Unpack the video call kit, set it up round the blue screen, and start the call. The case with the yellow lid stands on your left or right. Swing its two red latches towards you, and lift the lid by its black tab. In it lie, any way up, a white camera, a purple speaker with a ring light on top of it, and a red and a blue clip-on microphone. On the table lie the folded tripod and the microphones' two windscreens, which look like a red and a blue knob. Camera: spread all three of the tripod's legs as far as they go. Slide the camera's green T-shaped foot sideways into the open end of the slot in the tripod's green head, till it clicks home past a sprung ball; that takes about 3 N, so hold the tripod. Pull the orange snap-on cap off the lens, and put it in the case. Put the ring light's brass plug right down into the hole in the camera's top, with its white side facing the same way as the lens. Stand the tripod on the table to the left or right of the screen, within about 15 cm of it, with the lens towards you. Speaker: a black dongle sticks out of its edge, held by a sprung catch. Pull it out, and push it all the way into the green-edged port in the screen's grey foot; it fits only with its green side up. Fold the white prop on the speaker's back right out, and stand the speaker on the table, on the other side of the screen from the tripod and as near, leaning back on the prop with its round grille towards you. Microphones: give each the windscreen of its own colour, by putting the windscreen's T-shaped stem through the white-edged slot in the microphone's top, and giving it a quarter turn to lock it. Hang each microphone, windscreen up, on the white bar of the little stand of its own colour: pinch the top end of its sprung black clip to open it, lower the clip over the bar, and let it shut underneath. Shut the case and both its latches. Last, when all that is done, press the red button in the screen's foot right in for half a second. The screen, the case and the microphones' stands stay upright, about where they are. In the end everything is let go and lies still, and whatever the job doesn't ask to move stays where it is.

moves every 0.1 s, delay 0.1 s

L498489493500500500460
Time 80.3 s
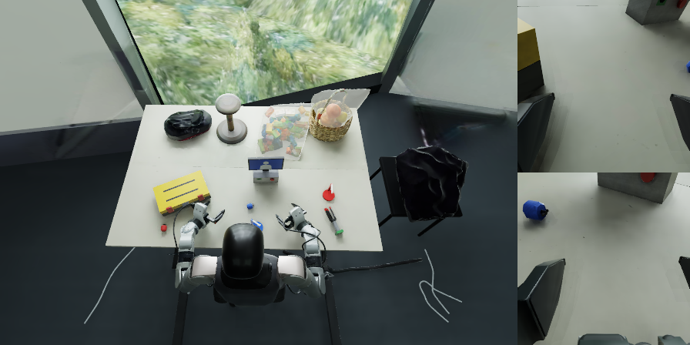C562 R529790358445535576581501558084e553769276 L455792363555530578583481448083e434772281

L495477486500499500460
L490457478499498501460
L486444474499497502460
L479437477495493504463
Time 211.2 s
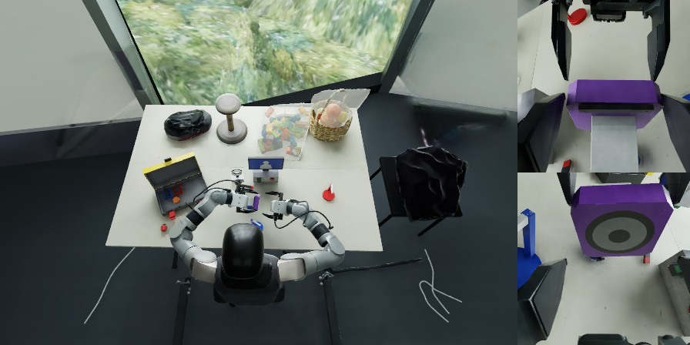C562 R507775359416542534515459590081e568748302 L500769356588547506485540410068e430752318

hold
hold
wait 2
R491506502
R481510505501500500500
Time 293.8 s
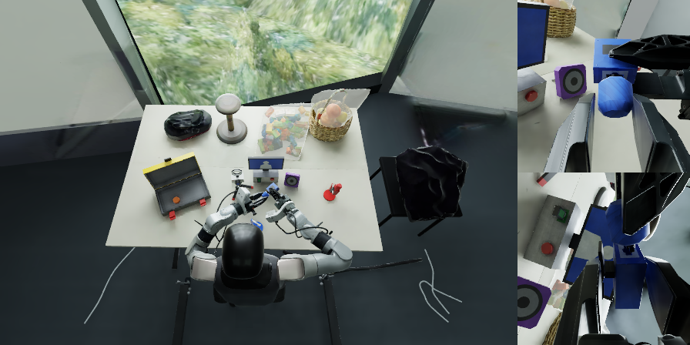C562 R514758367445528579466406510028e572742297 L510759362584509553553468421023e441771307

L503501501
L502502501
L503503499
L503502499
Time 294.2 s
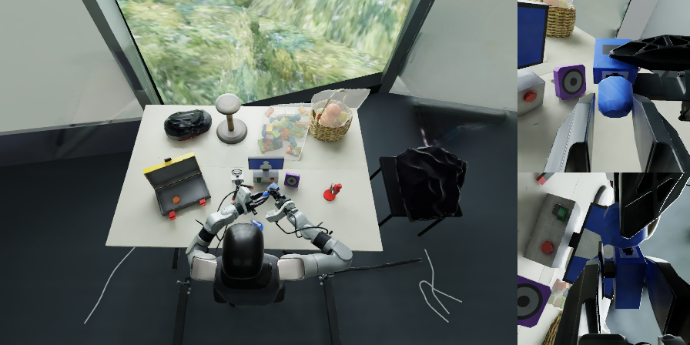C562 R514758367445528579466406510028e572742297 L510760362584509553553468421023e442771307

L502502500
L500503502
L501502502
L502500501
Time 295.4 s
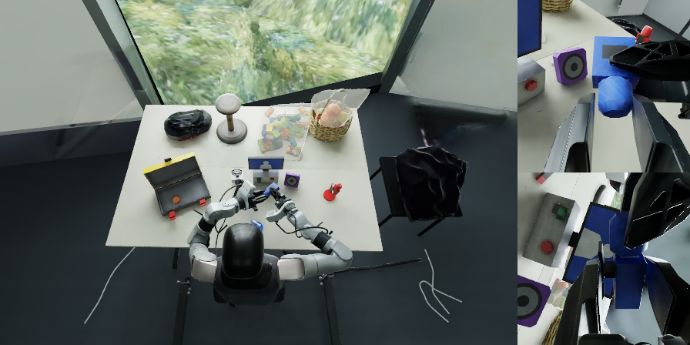C562 R514758367446528579466406510028e572742297 L511759363584528547554469422023e443764317

hold
hold
R500500499505498505490 L500499500494502495490
R499500500511497509490 L500499500488503491490
R499499500516496512490 L499499500484504488490
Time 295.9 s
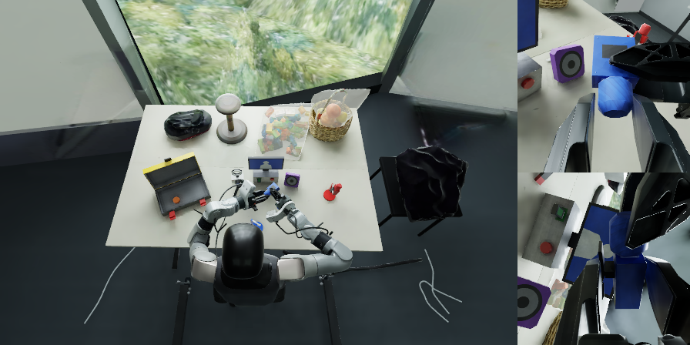C562 R514758367444524580469405507028e572743296 L512759363586528544551464422023e443764317

R499498501517496513490 L499498501484504487490
R500499500517495513490 L500499500484505487490
R500499501517495512490 L501499500484504486490
R501500500516495512490 L501499500483505486490
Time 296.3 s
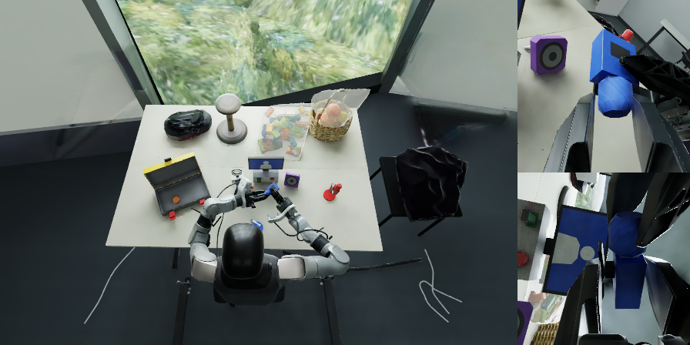C562 R514758367439498579485402486028e570749294 L511759363591522534541442429023e444764318

R500500500516496512490 L500499499483505486490
R500500500516496512490 L500500499483505487490
R501499500517496512490 L501498499484505487490
R501500500516495512490 L501499499484505487490
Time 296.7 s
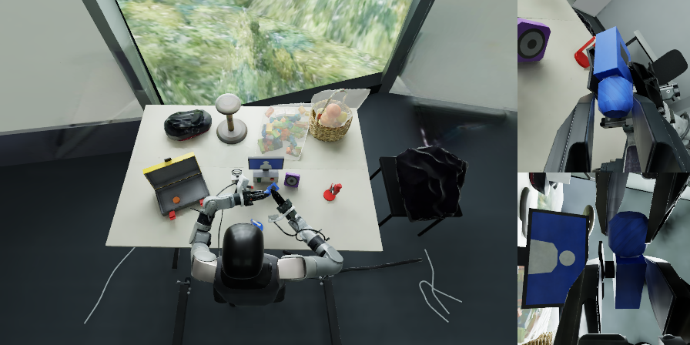C562 R514758367437473573501406466028e566755295 L511759363596513526527424441023e445764318

R501500499516495512490 L501499498483505487490
R501501499510497508490 L500499498489504491490
R501501499505499503490 L499499497495502496490
L498499496
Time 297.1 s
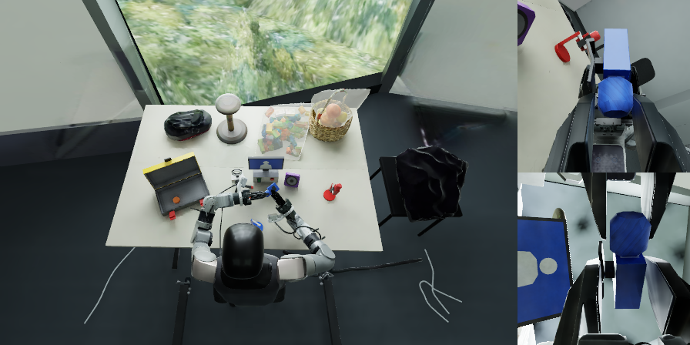C562 R514758367438454564515413452028e562760299 L511759363598505520514412454023e446764318

L496499495
L497499496
L498499497
R502500502 L499499498
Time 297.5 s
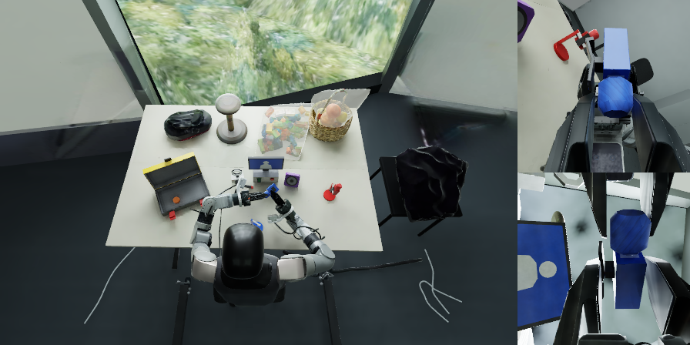C562 R513758366437454563515414452028e561760299 L511759362598505520514412454023e445764318

R502500502 L499499498
R502500501 L499499498
R502500501 L500499498
R502500501 L500499498
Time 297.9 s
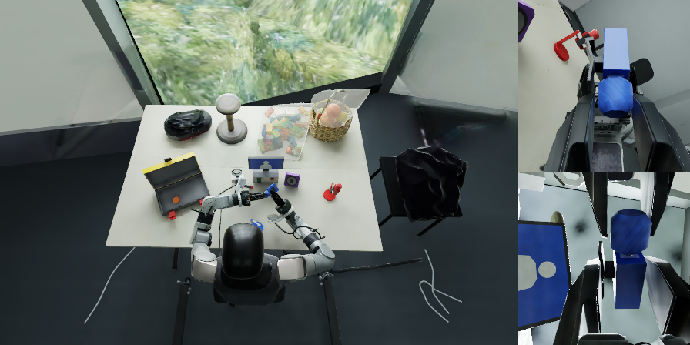C562 R513758366437454562515414451028e561760299 L510759362598505521514412454023e445764318

R502500501
R501500501
R502500501
R502501502
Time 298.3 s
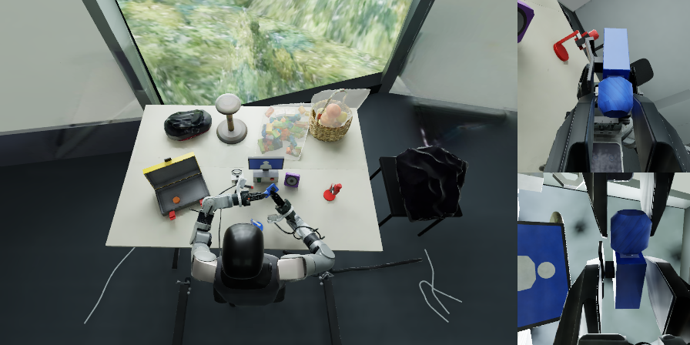C562 R513757366437453562515414451028e561760299 L510759362598504521514412454023e445764318

R502501501
R501501501
R501501501 L500500499500501500522
R502501501 L500500499500501500522
R501501500 L500500500500500500517
R497500497 L500501503
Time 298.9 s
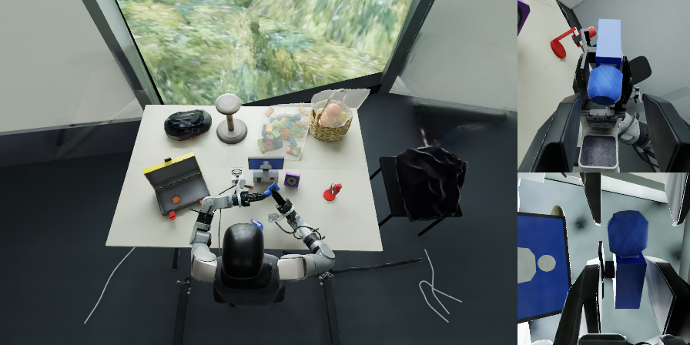C562 R514758367439454564513414451028e561760299 L510759361598504519512412454043e445764318

R497499498 L500501503
R498499498
R498499499
hold
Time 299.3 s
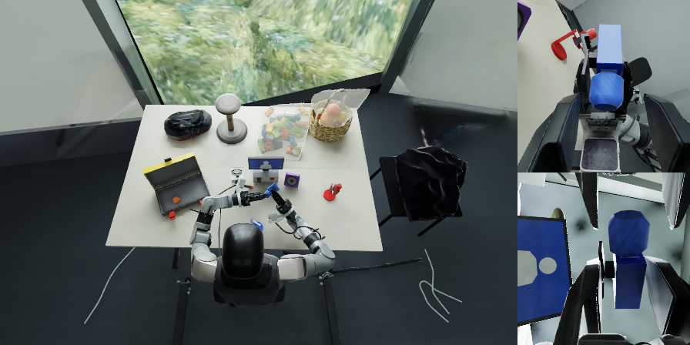C562 R514758367438454564514414451028e561760299 L510758362598504520513412454044e445764318

hold
L494500499
L488499497
L479498494
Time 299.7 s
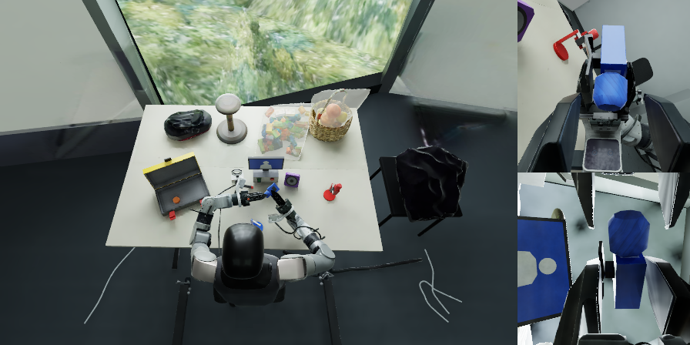C562 R514758367438454563514414451028e561760299 L509759362598505520514412454044e444764317

L474495492
R507499503494505506490 L479499490504503501500
R515498506488510511490 L487504488508505505500
R521498507477515519490 L490512486513507511500
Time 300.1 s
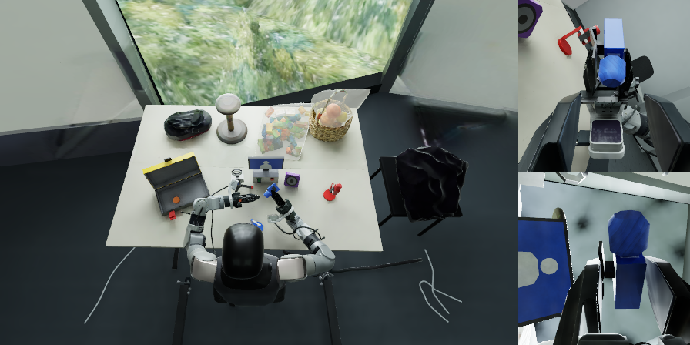C562 R515758367441454567516412455028e562760297 L502759360598505519514413452044e438763315

R521497505470517525490 L489518483515509515500
R515498499464512529490 L488521482516510516500
R509499495463507530490 L488520483516509516500
R501502488462499530490 L489519484515509516500
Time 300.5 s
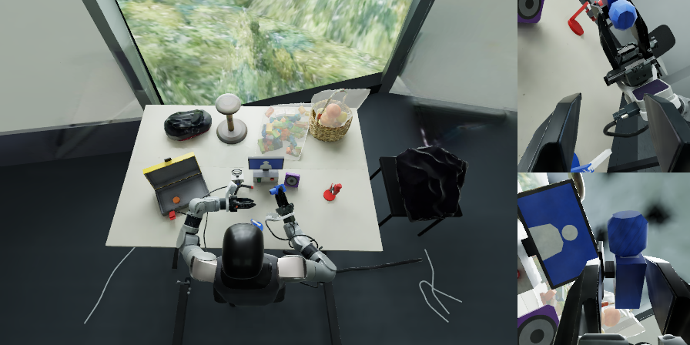C562 R521759368467471590538409484028e562762288 L497765354598519511521426436044e433761314

R495504484462494530490 L489518484514509515500
R487506478464486530490 L489518485512509515500
R482508474466482530490 L489518486512509514500
R477510469468477530490 L489517487511508514500
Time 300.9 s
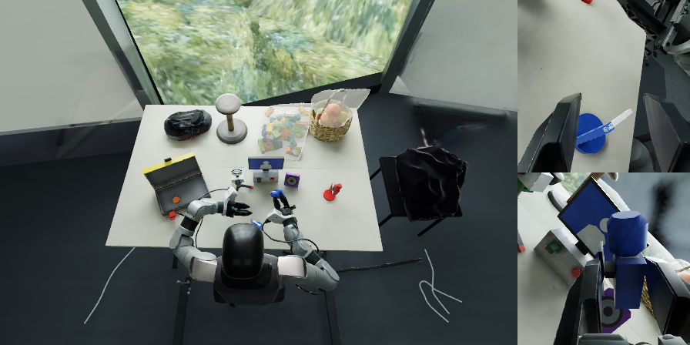C562 R520761362465501594568431526028e563761281 L494771349594535504525442422044e429758311

R472508466471474531490 L489516487510508514500
R469508463475470531490 L489516487509507514500
R468509462478469532490 L489516488509507514500
R471510466483473527490 L490513491508505511500
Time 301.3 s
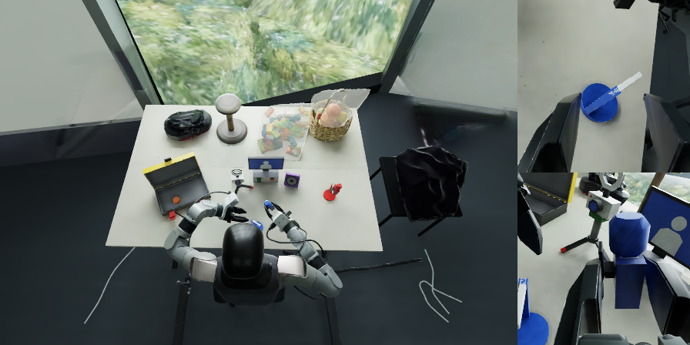C562 R509765351434511574570474566028e564759276 L490777344587549499524455414044e425755310

R473509469487477522490 L492510493506504509500
R483507480492486512490 L494506497504502505500
R493504489496493505490 L496503500502500503500
R498503495498498501490 L497501503
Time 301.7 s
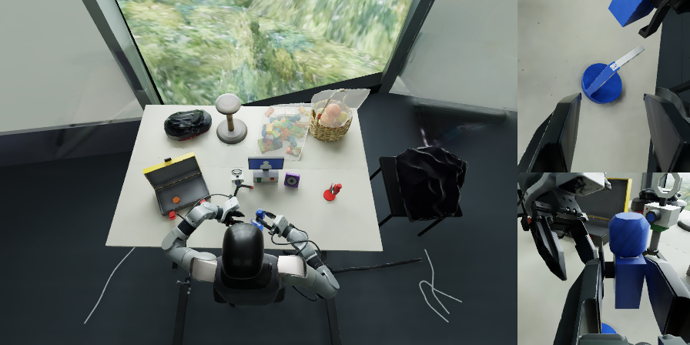C562 R502767343417502556556499583028e562761276 L489780341582557498523463410044e424754309

R499503497 L497501503
R499503497 L497501503
R499503497 L497501503
R500502498 L497500503
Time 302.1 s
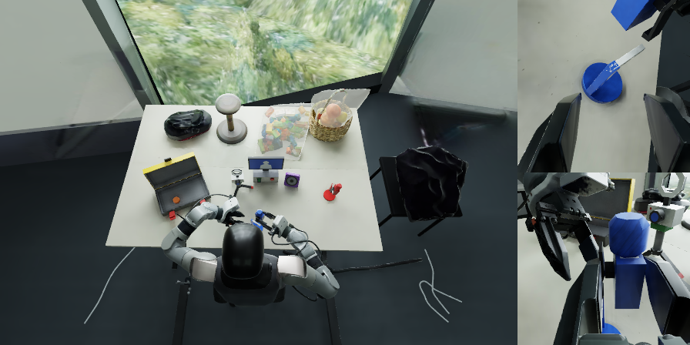C562 R501767342417502555555500583028e562761276 L488780341582557498523463410044e424754309

L498500502
L498500501
hold
hold
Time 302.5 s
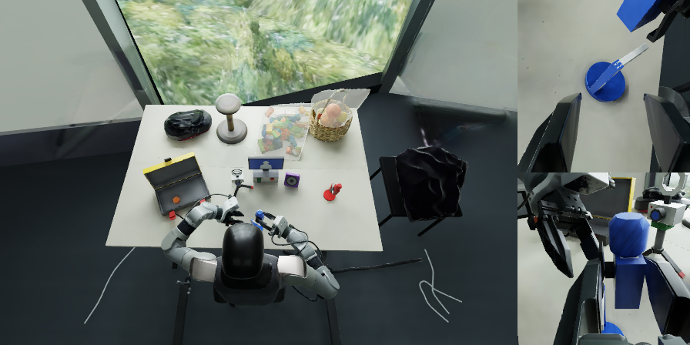C562 R501768342417502555555501583028e562761275 L488780341582558499524464410044e424754309

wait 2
R497506497500501501490
R495511495499502501490
R496509497
R498504499
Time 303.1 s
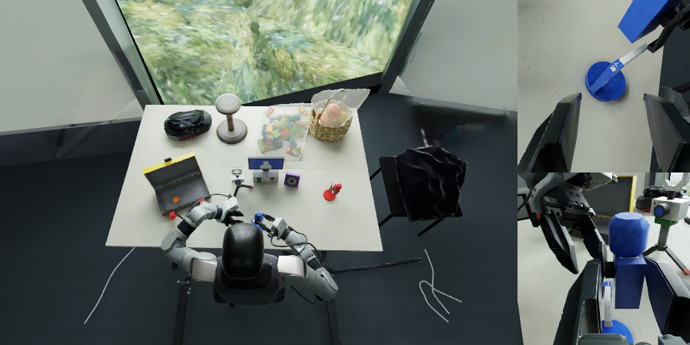C562 R500770341417502556556503583028e561762274 L488780341582558499525464410044e424754309

hold
hold
hold
R500503501
R500506501501500500490
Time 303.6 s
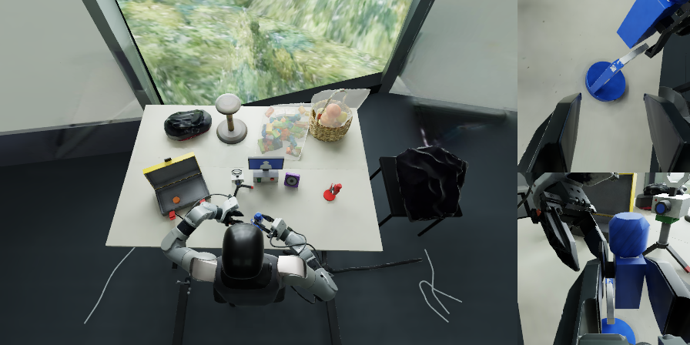C562 R500770341417502556556503583028e561763274 L488780341582558499525464410044e423754309

R500509501502500499490
R500509500
R499508500
R499506500
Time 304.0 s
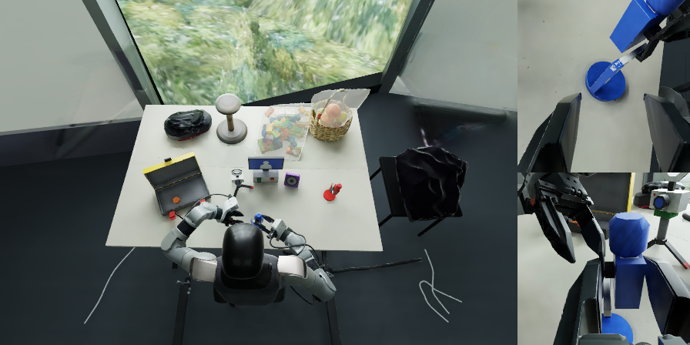C562 R500773341418502557557501582028e560764274 L488780341582558499525464410044e423754309

R499506500
R500507500
R500506500
R500506500
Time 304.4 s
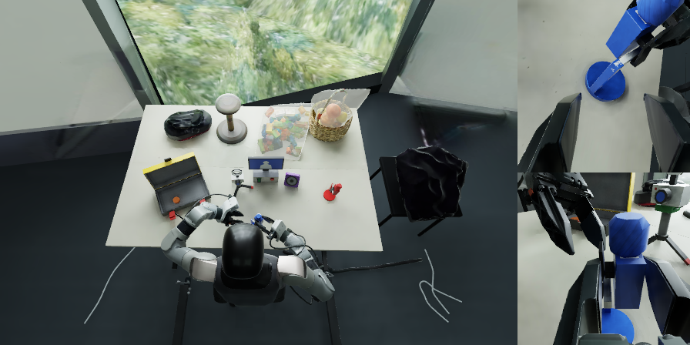C562 R500776341418502557557501582028e559764274 L488780341582558499525464410044e423754309

R499507500
R499505500
R499503500
hold
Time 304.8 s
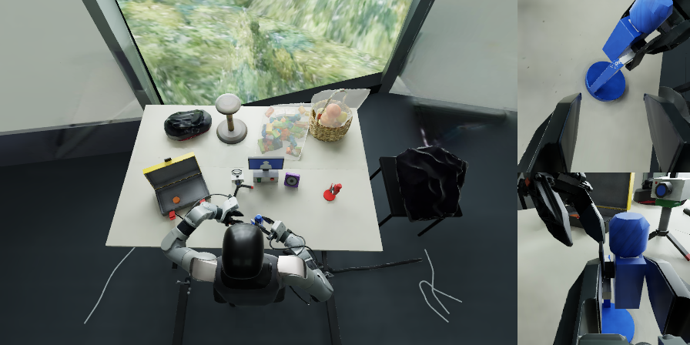C562 R500778341418502557557501582028e558765274 L488780341582558499525464410044e423754309

hold
hold
hold
R499500500500500500520
R500500500500500500520
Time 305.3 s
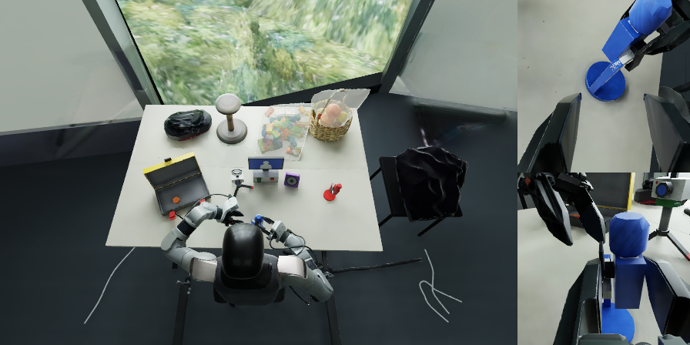C562 R500778341418502557557501582029e558765274 L488780341582558499525464410044e423754309

R500500500500500500516
hold
hold
hold
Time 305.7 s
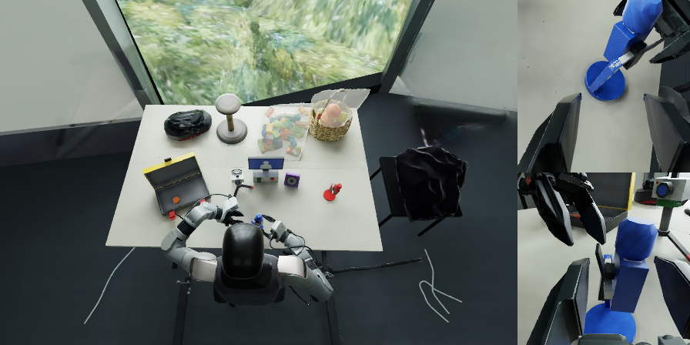C562 R500778341418502557557501582047e558765273 L488780341582558499525464410044e423754309

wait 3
R506500496
R513500492
R522499486
R527498484
R519497490 L488496509502492501500
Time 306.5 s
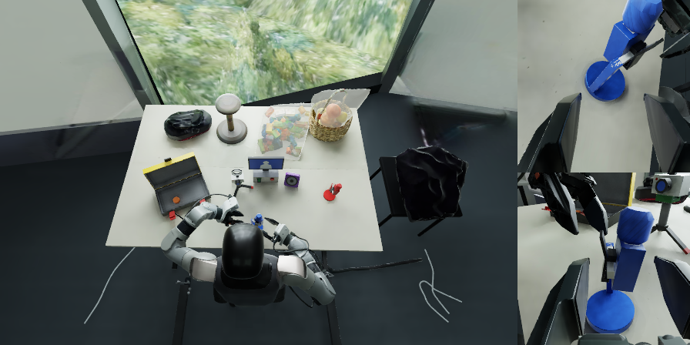C562 R505779337417503556556500583047e559763270 L488780341582558499525464410044e423754308

R509497497 L475492518504485502500
R503498501 L457485529506474503500
R502500500 L446478538509467503500
L439475543510462504500
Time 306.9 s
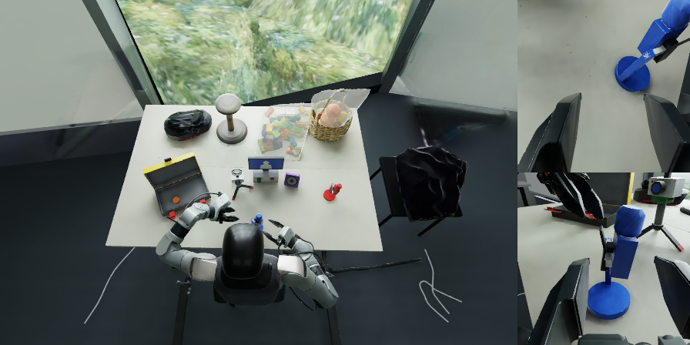C562 R508778335417502556556500583047e560761268 L477778348577561520546470416044e420752304

L438472545511461504500
L435473545510460504500
L433475544510460504500
L431476543510460505500
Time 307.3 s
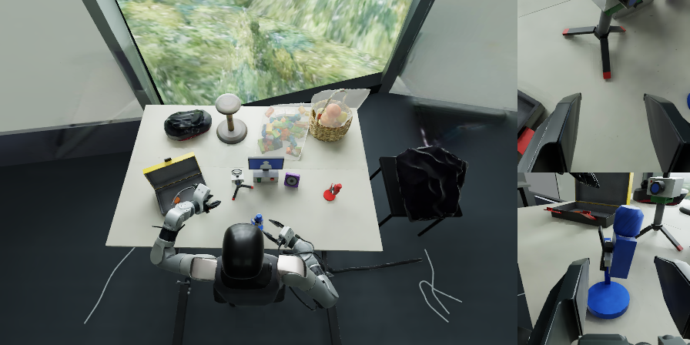C562 R508778335418502557557500582047e561760268 L455770364554560559581483444044e417750300

L432477543509460504500
L431477542509460504500
L431480541508459504500
L429481540508459506500
